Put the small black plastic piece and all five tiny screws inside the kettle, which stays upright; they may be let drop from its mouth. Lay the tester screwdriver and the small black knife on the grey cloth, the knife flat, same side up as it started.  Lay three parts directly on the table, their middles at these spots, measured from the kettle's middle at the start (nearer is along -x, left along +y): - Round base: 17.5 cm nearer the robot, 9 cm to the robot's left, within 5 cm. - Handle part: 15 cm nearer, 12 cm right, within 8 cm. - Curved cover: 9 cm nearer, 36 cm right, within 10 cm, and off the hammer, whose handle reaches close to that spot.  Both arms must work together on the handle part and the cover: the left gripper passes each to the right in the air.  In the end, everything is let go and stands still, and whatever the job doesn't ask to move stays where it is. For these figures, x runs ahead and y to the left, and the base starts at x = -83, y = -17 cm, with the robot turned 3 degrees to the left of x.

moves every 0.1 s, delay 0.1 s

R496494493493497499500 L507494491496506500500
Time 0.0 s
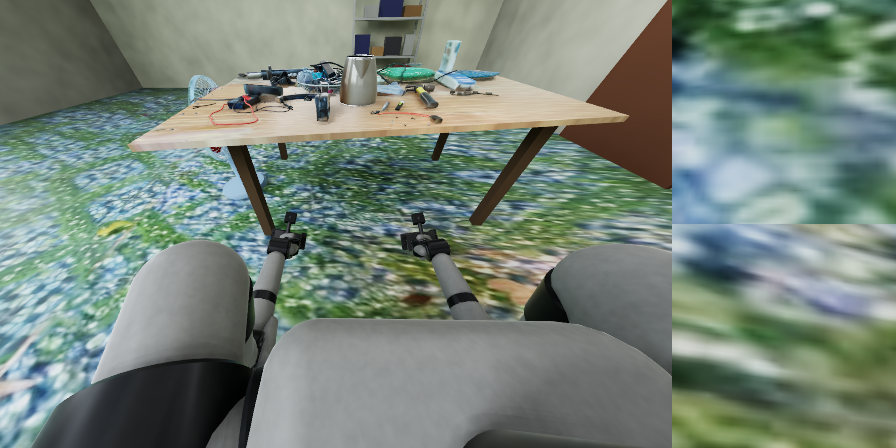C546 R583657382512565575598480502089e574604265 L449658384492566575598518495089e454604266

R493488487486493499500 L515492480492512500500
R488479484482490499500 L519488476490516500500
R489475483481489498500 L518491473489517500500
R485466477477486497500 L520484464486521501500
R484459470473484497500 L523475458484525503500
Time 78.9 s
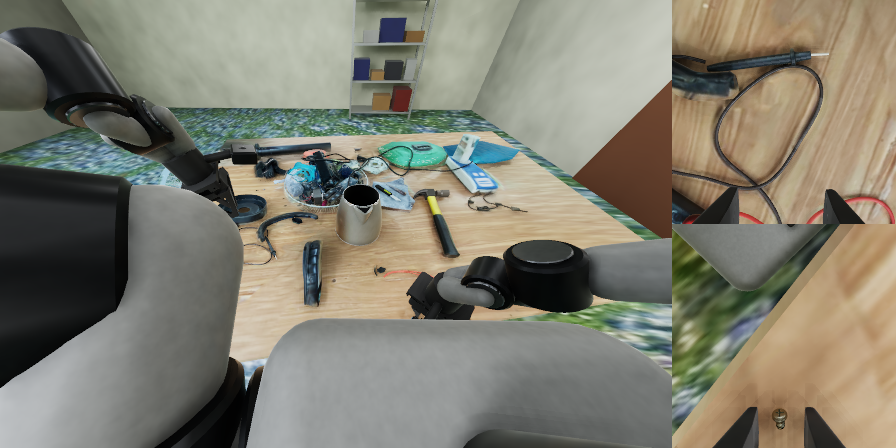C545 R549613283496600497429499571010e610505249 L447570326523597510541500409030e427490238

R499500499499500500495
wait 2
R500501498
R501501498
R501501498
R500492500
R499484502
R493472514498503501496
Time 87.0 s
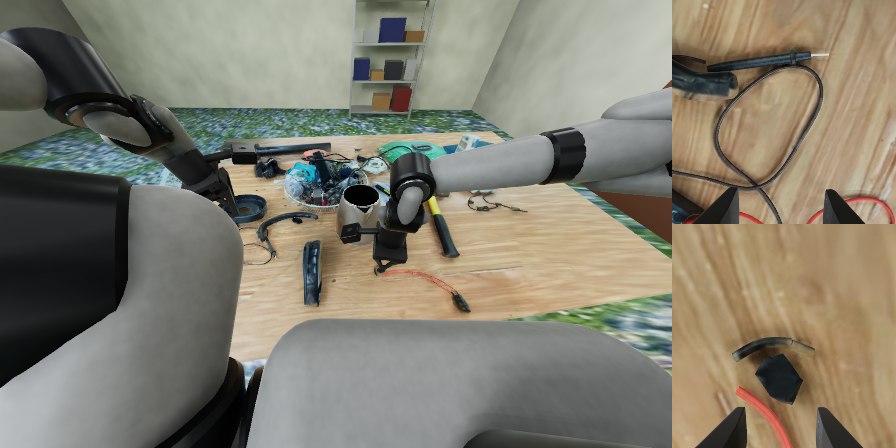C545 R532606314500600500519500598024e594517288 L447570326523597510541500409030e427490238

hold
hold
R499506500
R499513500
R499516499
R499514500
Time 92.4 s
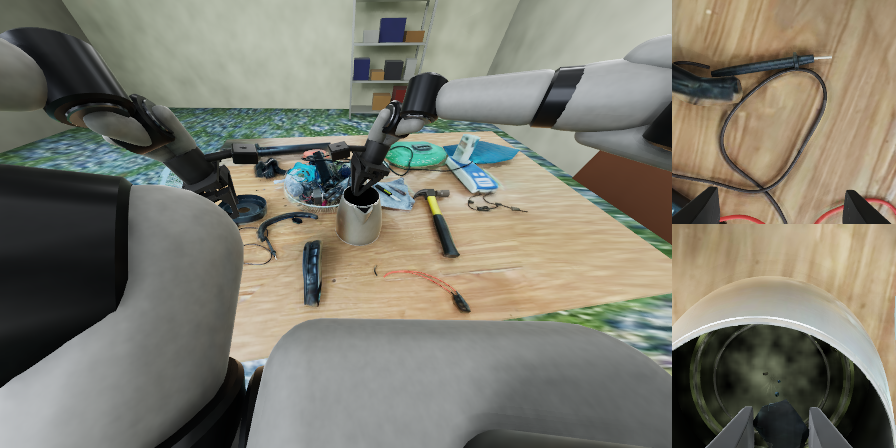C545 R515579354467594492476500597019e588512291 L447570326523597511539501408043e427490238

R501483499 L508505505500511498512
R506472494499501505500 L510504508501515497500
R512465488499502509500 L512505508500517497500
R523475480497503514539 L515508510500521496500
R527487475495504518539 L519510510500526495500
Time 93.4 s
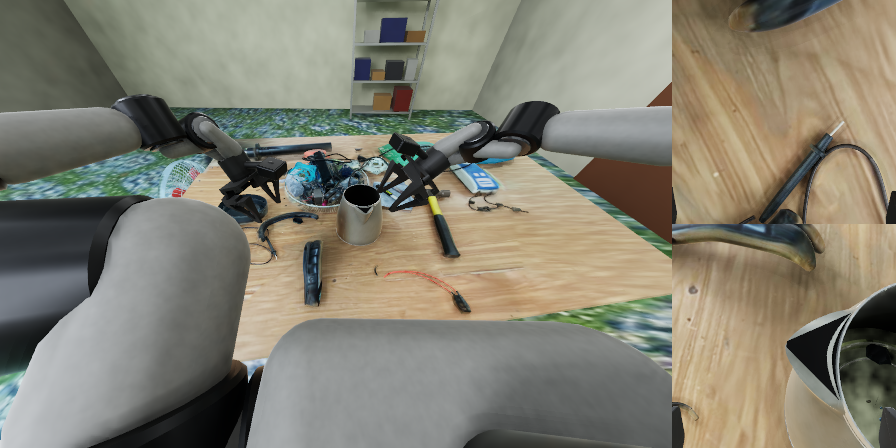C545 R532573334426566486479498598068e612514266 L463578334534593485459500409074e413519257

R523527478495505516500 L518509504498520495500e503550526
R516519485497504512500 L516508501498518496500
R512517488497504509500 L514504502499517497500
R508509495498503504500 L512496504501516498500
R504504499499503501500 L512496504501516499500e517474520
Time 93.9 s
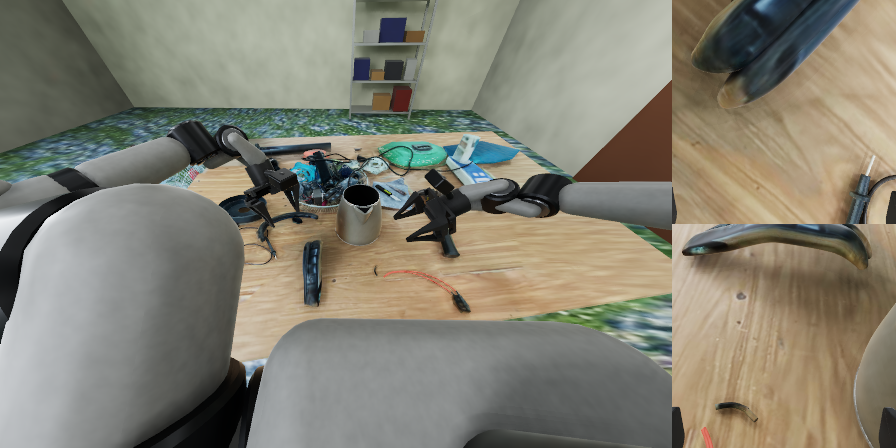C545 R540584324413547485482499598068e617520259 L471584334533589468431499428074e415535269

L513498502500517499500
L514497502500518499500
L518498499500521498500
L519499497499523498500
L521500496498524498500
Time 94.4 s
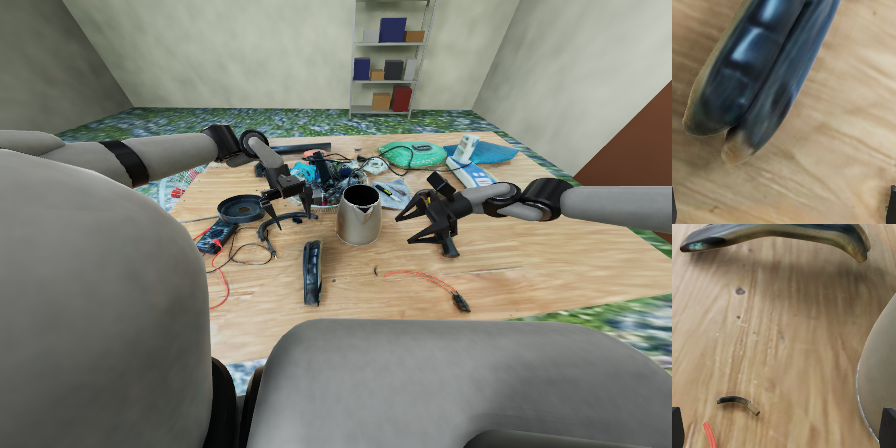C545 R541585324412546486484499599068e617520258 L477588332523586455411500454074e426525280

L521502496499524499500
L522504495499523499500
L520507493498522500500e545488525
L513511494499514501500
L510511496500508500500
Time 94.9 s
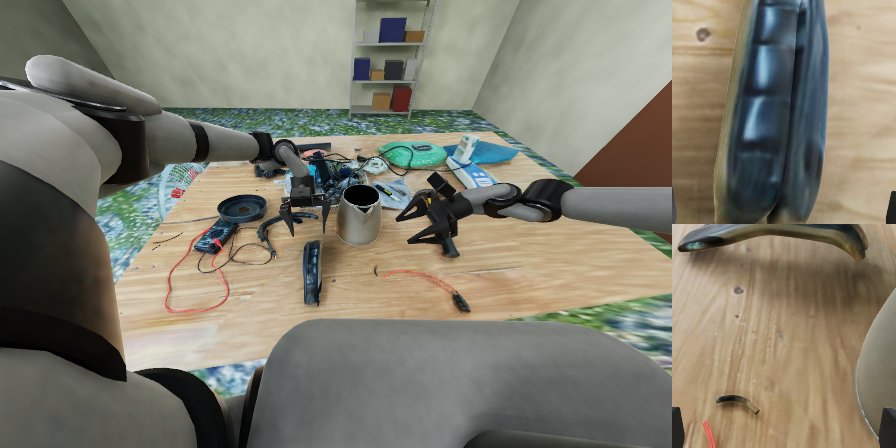C545 R541585324412546487485499599068e618520258 L485593327506583444401500490074e445517292

L505505498
L502502498e506497502
L502500500e506496501
L502499501
L503497502
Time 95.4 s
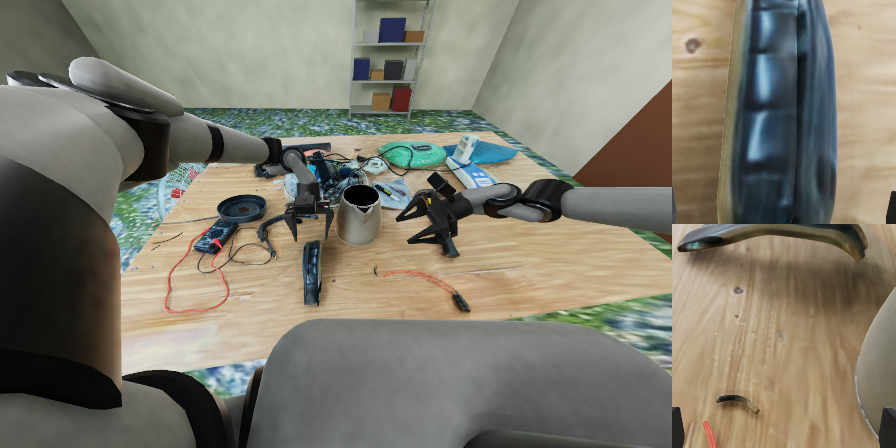C545 R541585324412546487485499599068e618520258 L486596326502583444400499494074e449517294

L502497502
L502497502
L502498502
L502498502
L502498502
L502497502
L502498502
L502498501
L501498501
L501498501
L502498501
L501498501
L501498501
L501498501
L501498501
L501498501
L501498501
L501498500
L501498500
L501499500
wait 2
L501505496
L500511493500501499500
L498516491
L500518489e506500503
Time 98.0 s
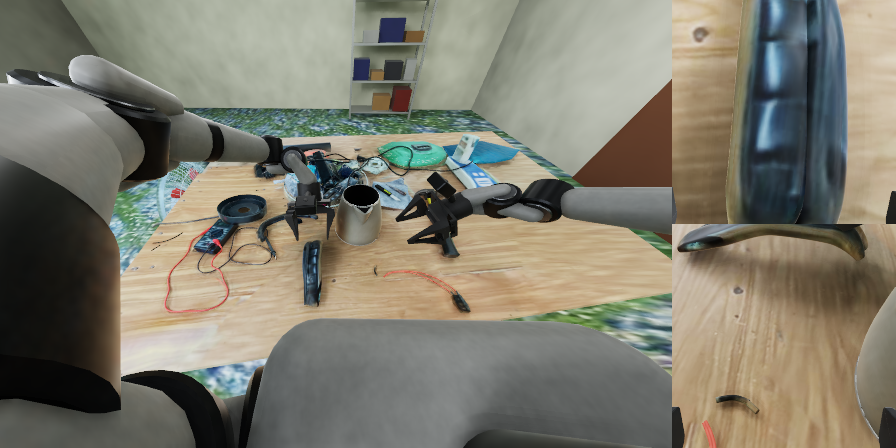C545 R541585324412546487485499599068e618520258 L487597327504584446400501494074e449517294

L499522487e507501503
L500522490
L502514495
L500512494
L501507495499500501460
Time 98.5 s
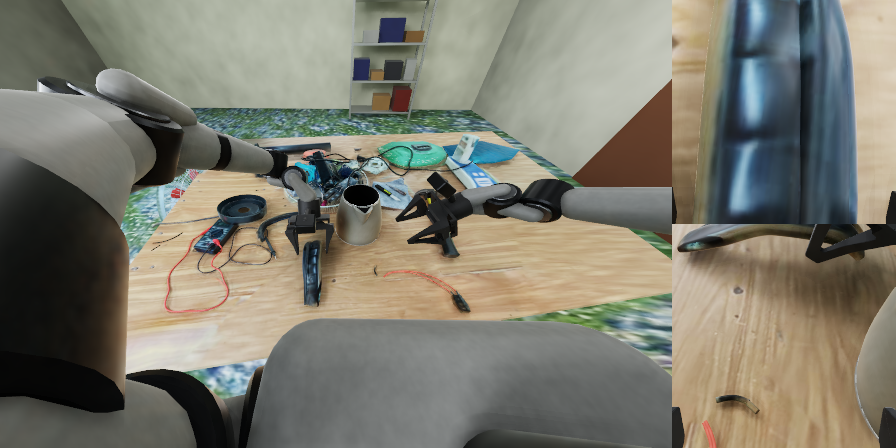C545 R541585324412546487485499599068e618520258 L486606322503584445400500495074e450519295

L501503497499500500460
L500501498500500501460
L500501498500500501460
L500501498500500500460
L500501498499500500460
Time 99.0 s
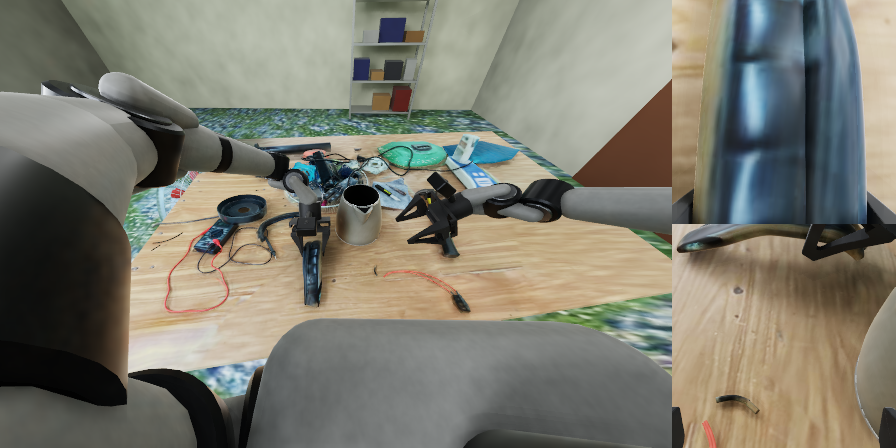C545 R541585324412546487485499599068e618520258 L486607322503584445400500495052e450519295

L500501498
L499501498
L500493498
L500485498
L500480499500494501490
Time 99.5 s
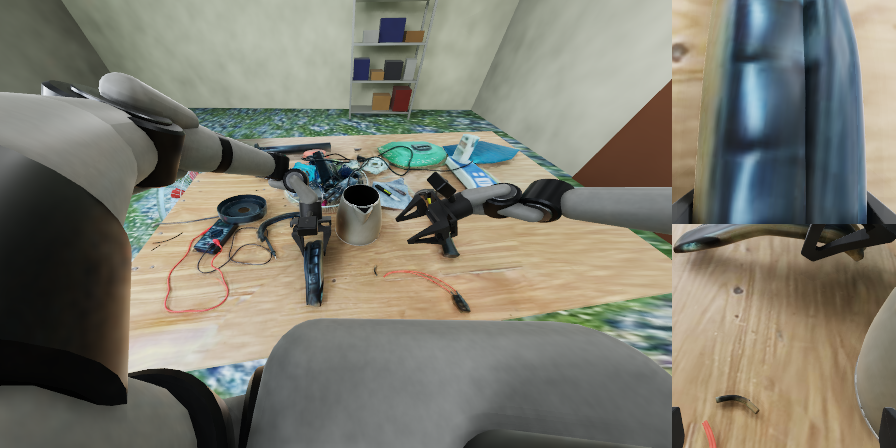C545 R541585324412546487485499599068e618520258 L487607322504583444400501494052e450519295

L501478498501488501490
L503483499500476502490
L507487500500467501490
L509490499500464500490
L509491500501463500490
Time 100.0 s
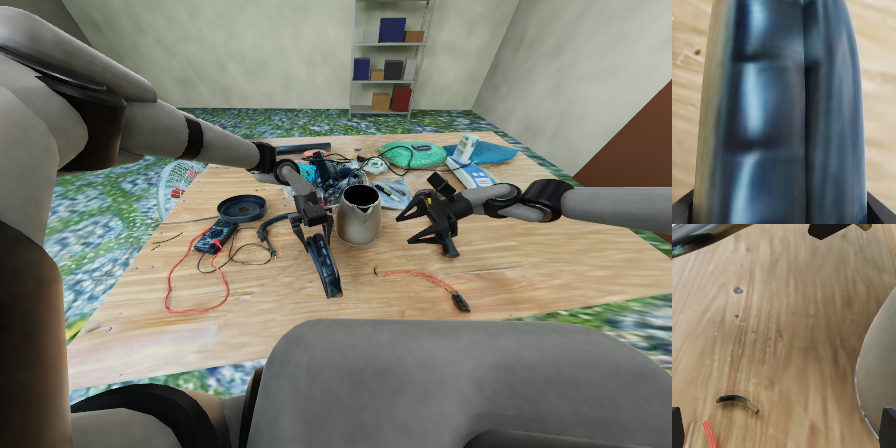C545 R541585324412546487485499599068e618520258 L491598321523583449409500459052e445509287

L510492501501461500490
L511492500501461500490
L513491500501461500490
L515491500501462500490e484488467
L519490500500463500490e485492471
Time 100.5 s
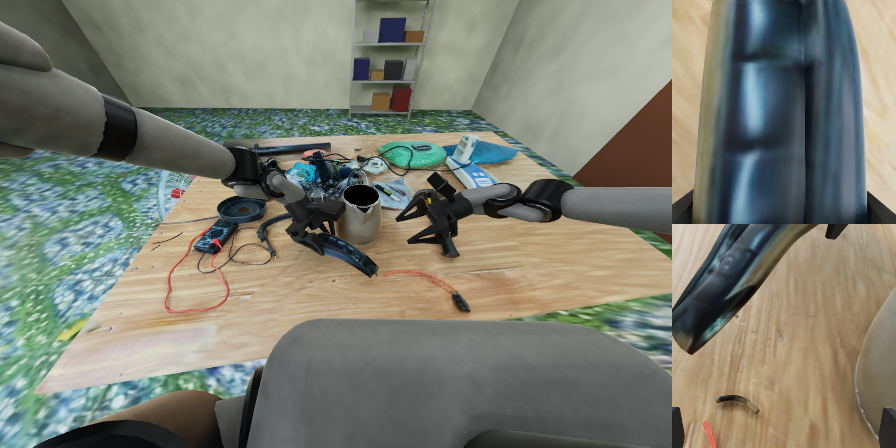C545 R541585324412546487485499599068e618520258 L498596320550583476456500410052e439499272

L521488499500464499490
L522489498500470500490
L522489498501476501490
L517492498501484501490e498499498
L515492498501490500490e498501501
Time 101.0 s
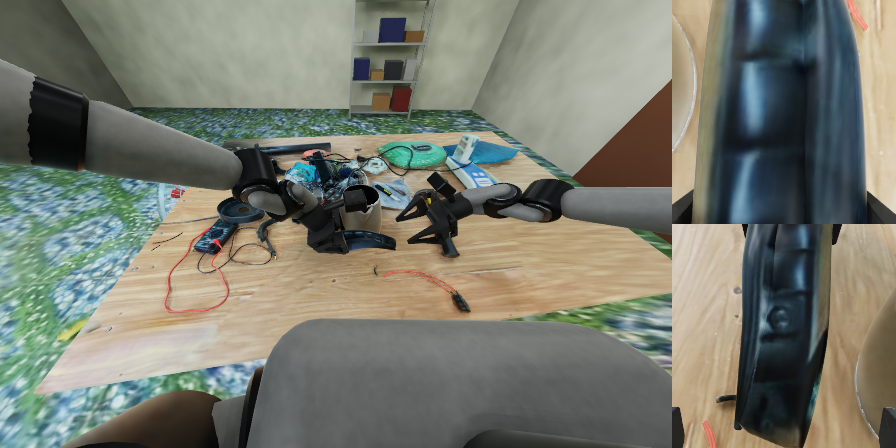C545 R541585324412546487485499599068e618520258 L509591320556583505509500400052e436496264

L507496499500494499490
L499502497
L499501498
L499501498
L499500498
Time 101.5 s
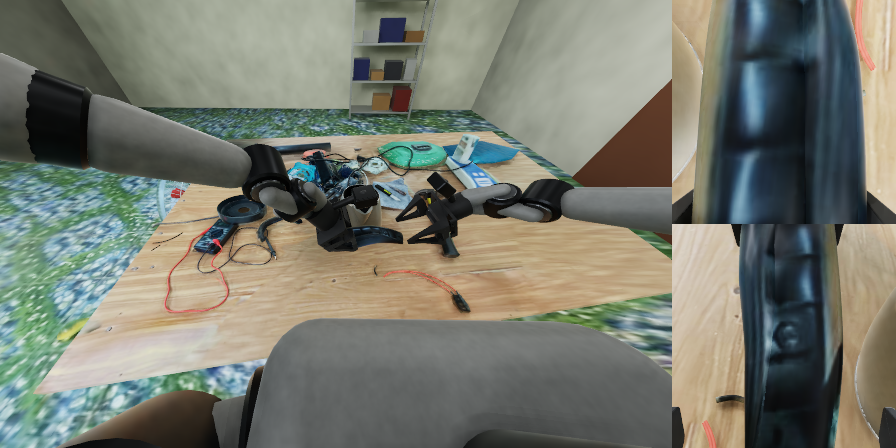C545 R541585324412546487485499599068e618520258 L512589320556582510515501401052e436496265

L499500498
L499500498
L499500498
L499501498
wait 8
R494502499500500498500
R487504497500501495500
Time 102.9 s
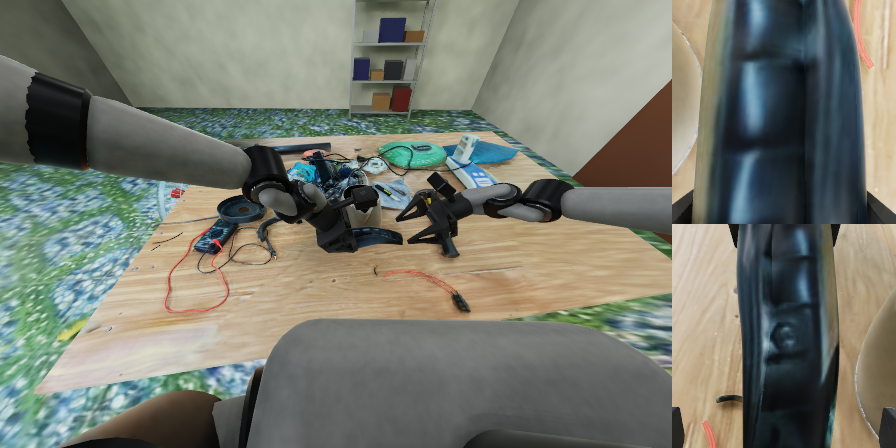C545 R541585324412546487485499599068e618520258 L512590319556582510516501401052e436496265

R482507496501501494500
R479506496502500494500
R480509496501500496500
R480509496
R482510497
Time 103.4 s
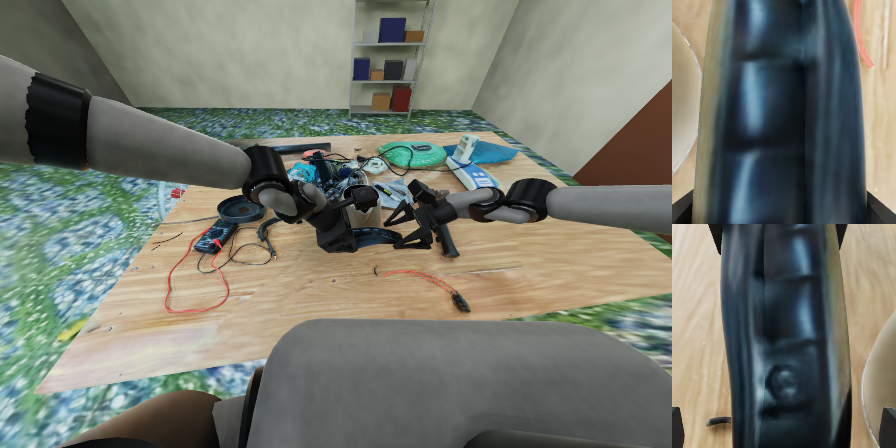C545 R533589323416553490488499599068e617520260 L512590319556582510516501401052e436496265

R483510497
R490507497499499500460
R496503497499499500460
R499501498499499499460
R499501498499499499460
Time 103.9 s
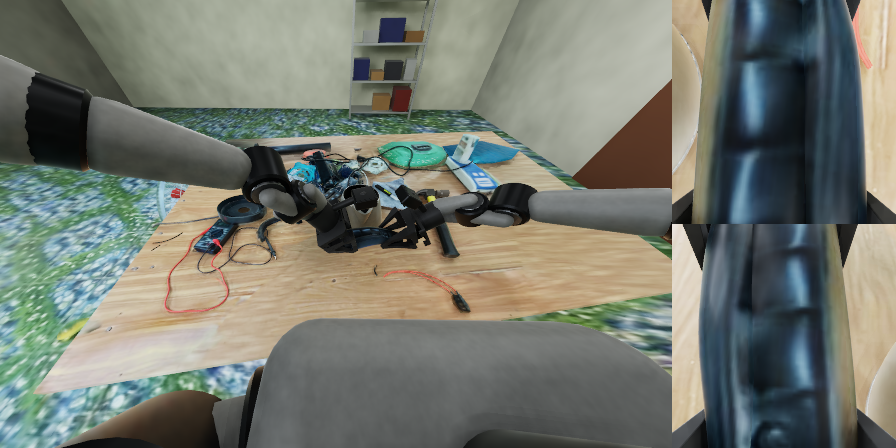C545 R528591323416553490487499599044e616522263 L512590319556582510516501401052e436496265

R499501499499500499460
R499501499500500499460
hold
R499501498
R499501498 L499498501500500500517
R499501498 L500498501500500500517
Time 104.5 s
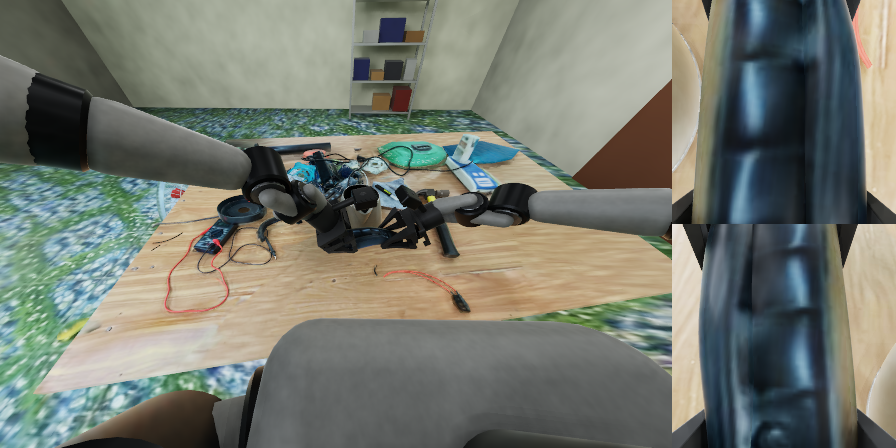C545 R528591323416553490487499599044e616522263 L512590319556582510516501401052e436496265

L500499500500500500516
hold
hold
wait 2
L495490499
L489482498
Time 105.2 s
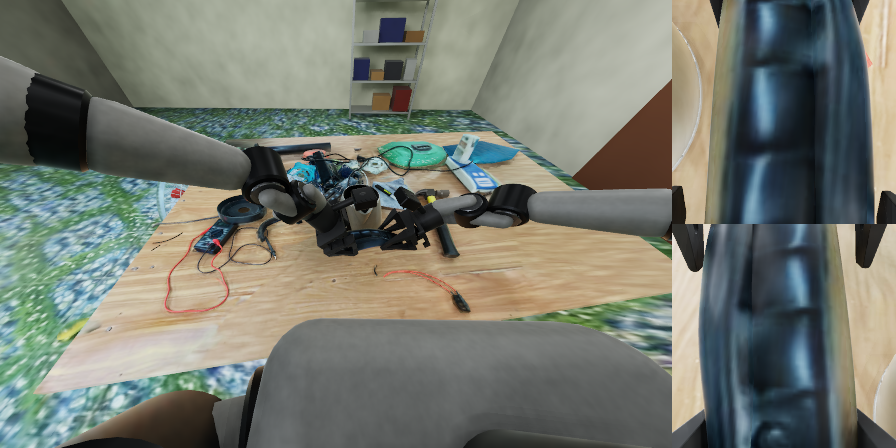C545 R528592322416553489487500599044e616522263 L512590319556582510516501401068e436496263

R508503502500499500490 L482469496
R515507504500498500490 L477463494
R527515506499496501490 L479468496
R535520507499495501490 L485477496
R538526507499495500490 L494490495
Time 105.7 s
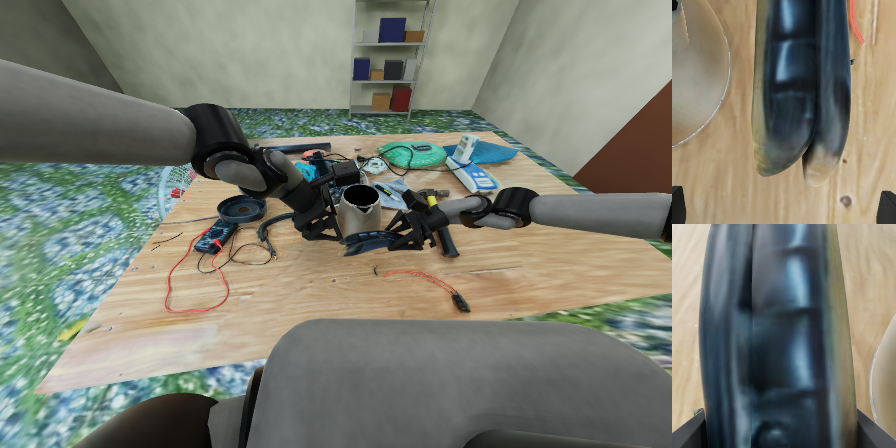C545 R533595323416553487484499599044e616524264 L503576319556582511517502402068e433493249

R535527505500495500490 L499497496
R523522503500496501490 L501500496
R513518500499497501490 L501500496
R503512498 L501500496
R499508498 L501500497
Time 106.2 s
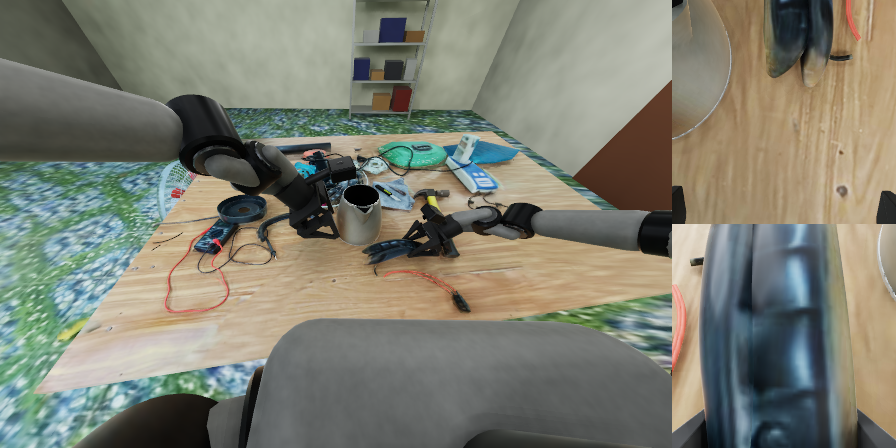C545 R548608327417554483480500598044e617531266 L501574318556582511517502402068e432493246

R500504498e502507499 L501500497
R502502499e503505498 L501500498
R502502497 L501500498
R502501496 L501500498
R502502495 L501500498
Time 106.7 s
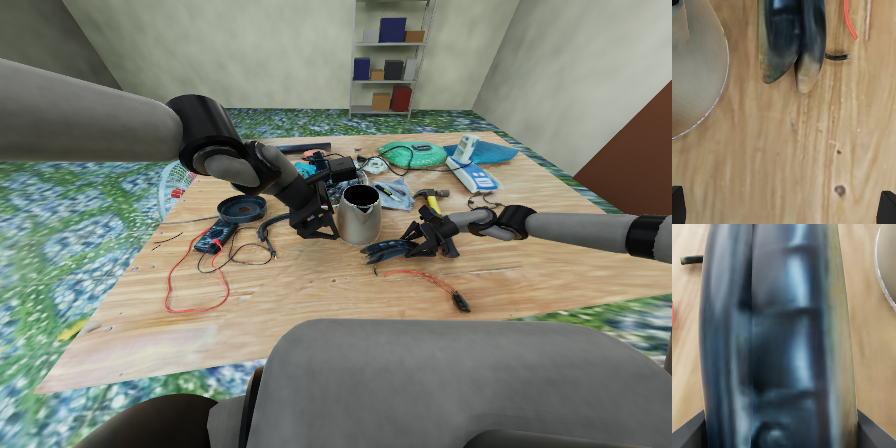C545 R547609328417553483479498598044e617534267 L501574318556582510517501401068e432493246

R503502496
R503502496
R503502496
R503502495
R503502496
R502501497
R502501496
R502502497
R502501497
R502501497
R502501497
R502501498
R502501498
R502501498
R502501497
R502501498
R502501499
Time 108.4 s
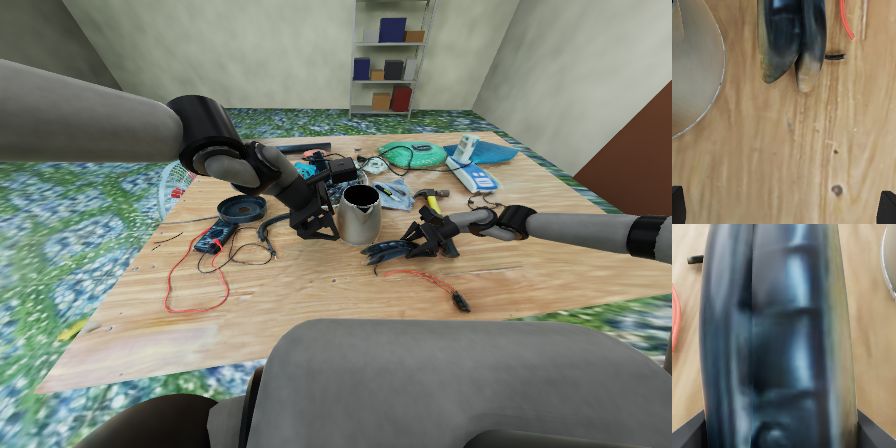C545 R548609327417553482478499598044e617534267 L501574318556582510516501401068e432493246

R501501498
hold
R501501499500500500517 L486502507498500504460
R501501499500500500517 L472505513497501508460
R506494500500500500516 L464505521498500509474
R511486503 L465505521498500509495
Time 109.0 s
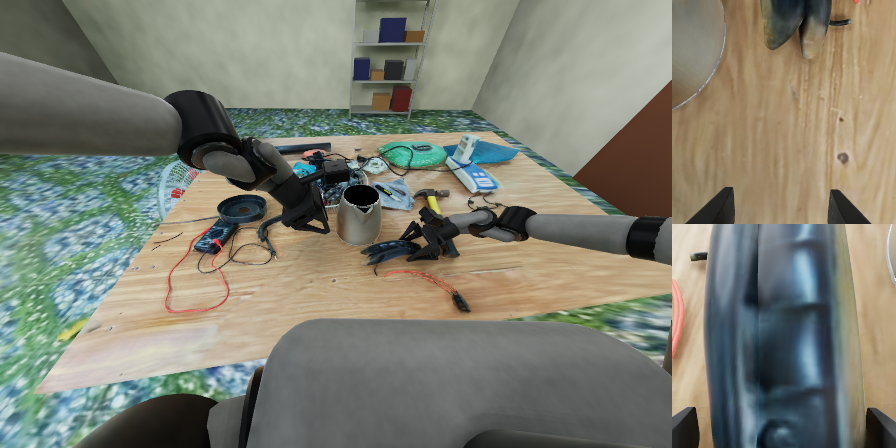C545 R548610326417553481478499598059e617533266 L495576320550586507514499401029e433493248

R520473506 L455509524496500511500
R525461510 L444511529494500514500
R520458506504507496500 L438512532494499516500
R511462497504514492500 L441513531494500516500e501507529
R504470492503515492500 L441514531494500515500e501511531
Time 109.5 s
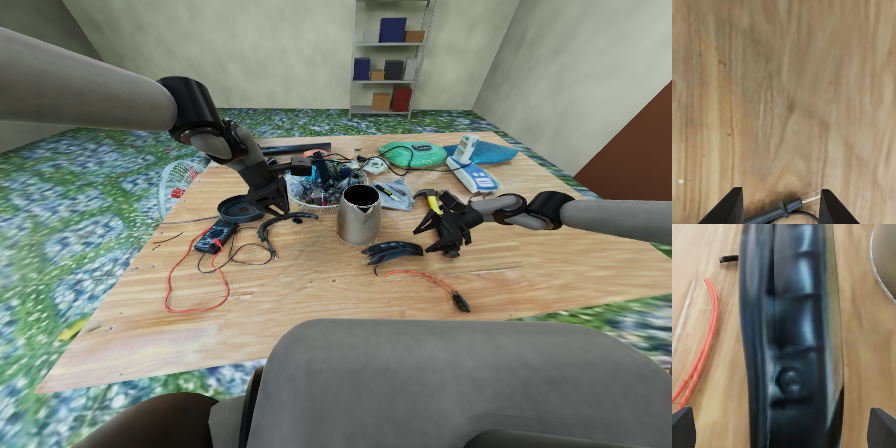C545 R557598326419556485483501599060e618525260 L469580334528596500515495401027e435493256

R505476494503514493500 L441515531493499514500
R503482497502511495500 L441516530493499515500
R501486498502508497500 L445516531494500515500
R500491501502504499500 L454515529495501512500
R500494501 L459515524495500510500
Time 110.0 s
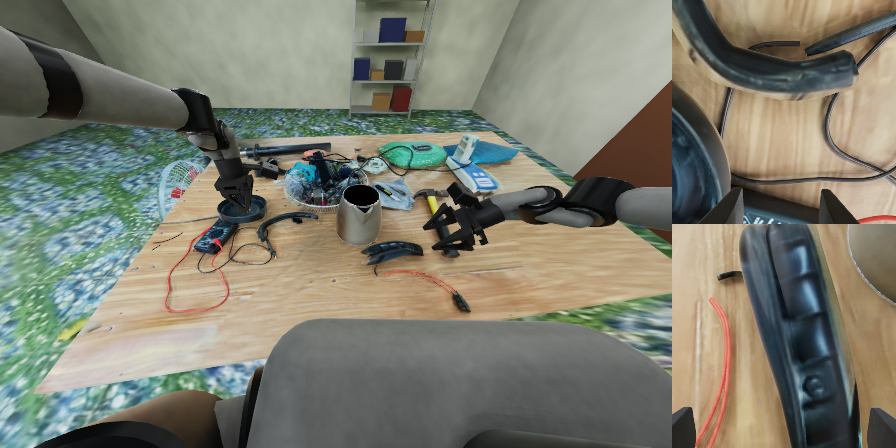C545 R558590322423564500500500600060e618513247 L437587349500599489519490402027e438499272

R500496503 L475516514496500506500
R500496503 L489516508498501503500
R499496502 L499509505
R499496502 L503503505e497504502
R500496503 L500498504e496502499
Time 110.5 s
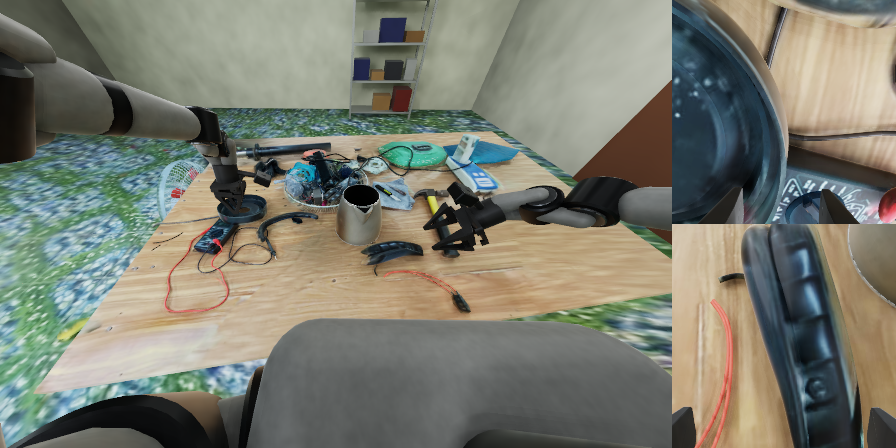C545 R558590322423564500500500600060e618513246 L428594354491598484520486403027e441505280

R500496503 L498498501
R500496502 L498500498
R499496502
R500496503
R500496503
R499496502
R499496502
R500496503
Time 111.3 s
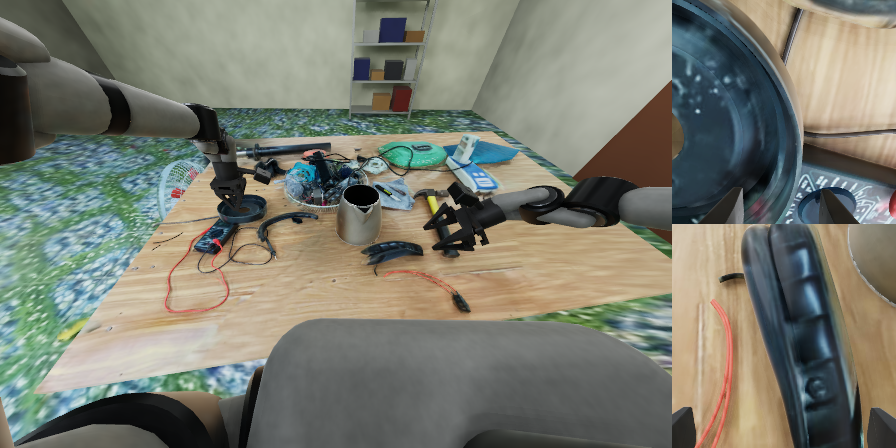C545 R558590322423564500501500600060e618513246 L428593355492599486520487403027e440505280

R500496503
R500496503
R500496503
R499496503
R499496502
R499496502
R500496503
R500496503
R499496502
R499496502
R500496503
R500496503
R499496502
R499496502
R500496503 L498505497
R500496503 L496512494
R499496502 L495519493
R499496502 L496522494
R500496503 L499517497
R500496503 L500512498
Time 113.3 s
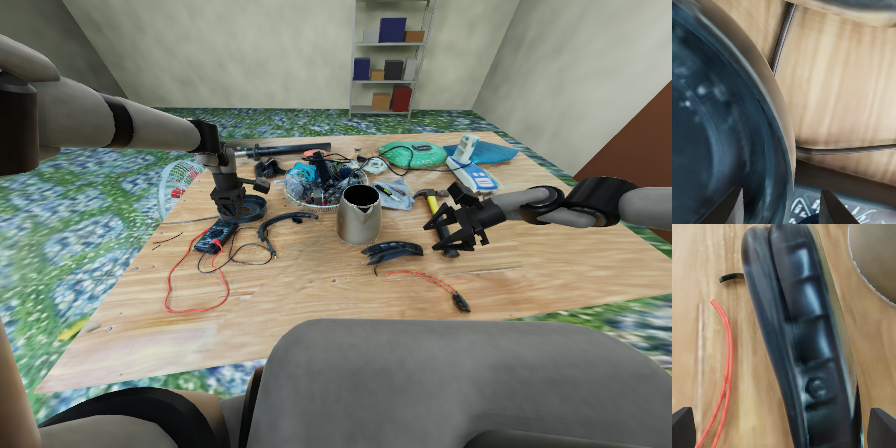C545 R558590322423564500501500600060e618513246 L426600353491599485520487403027e438507280

R499496502 L501505501501500500473
R499496502 L501502501501500500473
R500496503 L501500501501500500486
R500496503 L501500501500500500492
R499496502 L501500501500500500492
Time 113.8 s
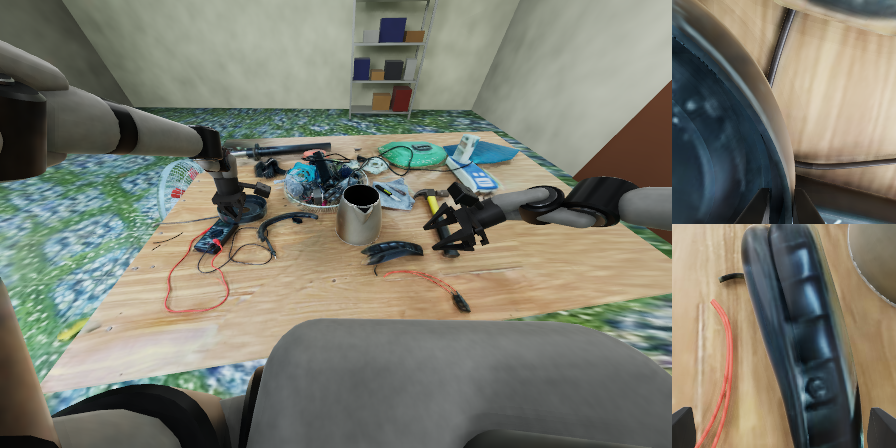C545 R558590322423564500501500600060e618513246 L426603352491599485520487403008e438508280

R499496502 L501500501500500500492
R500496503
R500496503
R499496502 L501491500
R499496502 L502482500
R500496503 L508470492501503500492
R500496503 L517460486502507499492
R499496502 L530467472503512498492
R499496502 L538478462504516498492
R500496503 L545490456505519497492
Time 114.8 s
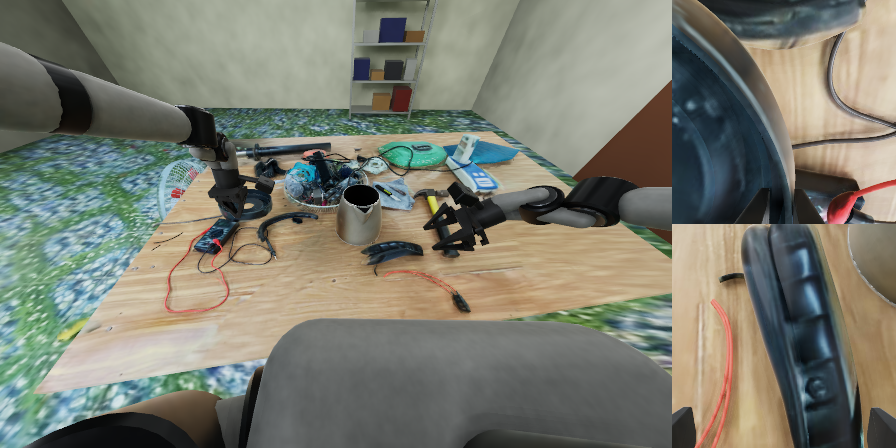C545 R558590322423564500501500600060e618513246 L435592343491599487508487401008e437500270

R500496503 L544493459506519497492e489488456
R499496502 L543495460506518497492e489494460
R499496502 L544498459505517497492
R500496503 L543501460505518497492
R500496503 L544503460505518497492
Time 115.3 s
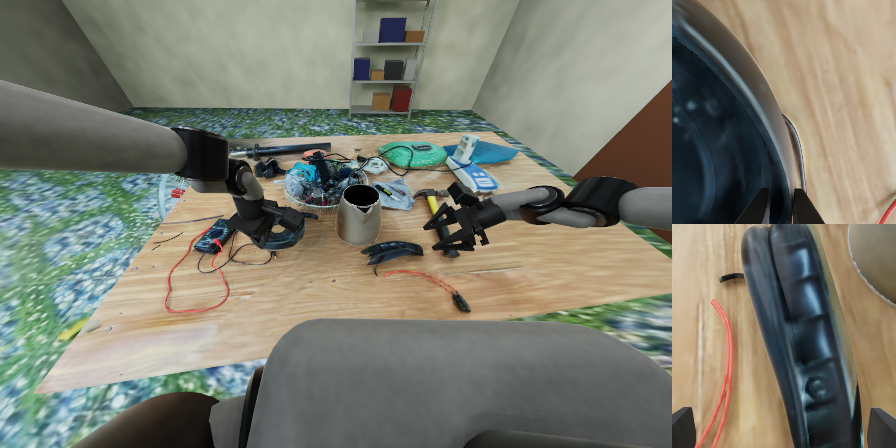C545 R558590322423564500501500600060e618513246 L459593318494600494475492404008e432495252

R500496503 L544506460504518496492e491505479
R500496503 L545509460504519496492e491507486
R499496502 L539515465503515496492
R499496502 L535520468502513497492
R499496503 L521521481502509499492
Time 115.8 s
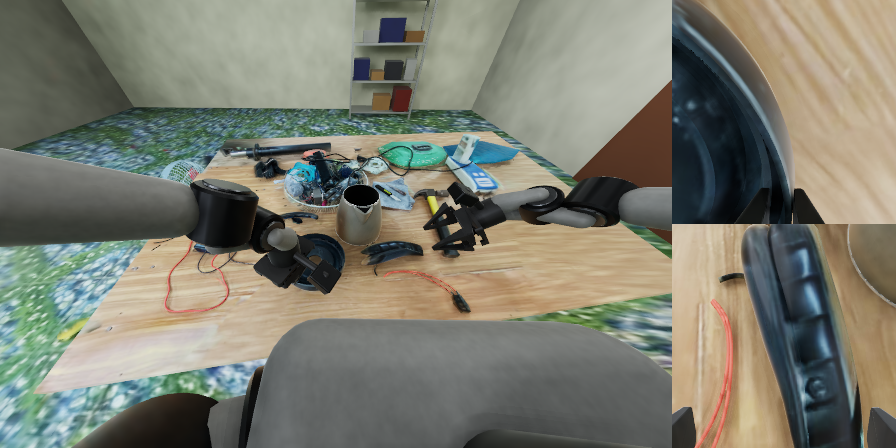C545 R558590322423564500501500600060e618513246 L479600297499600500447499415008e430496245

R500496503 L513520489501506499492
R500496503 L505514498e497508517
R499496502 L502510501e496508512
R499496502 L501503503
R499496503
